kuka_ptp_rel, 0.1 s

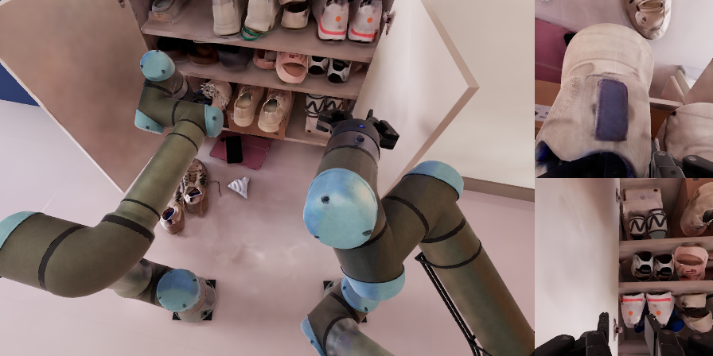R joints 132 -128 96 -108 -146 36, 245 -169 685, 87 -32 -37, 35 94 0, 35. L joints -285 -94 98 -124 -82 -11, 599 288 380, 50 1 -87, 1 100 2, 19. Camera -139 7 1063, 53 0 -85, 1 -100 0

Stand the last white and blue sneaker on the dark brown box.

R: GRIP(34.3)
L: PTP_REL {A1 0.03, A2 0.92, A3 -0.85, A4 -0.05, A5 -0.01, A6 0.02}
L: GRIP(0.0)
